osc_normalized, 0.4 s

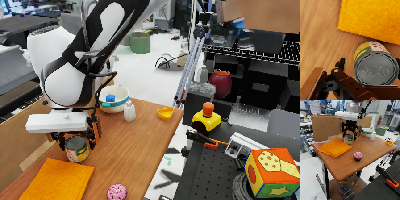R 643 105 38, -2 0 -100, 89 45 -2, 79. Camera 254 422 507, 36 -76 -55, -90 -43 0

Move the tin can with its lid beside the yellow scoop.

[0.001, -0.001, 0.003, 0.000, 0.000, 0.000, 0.48]
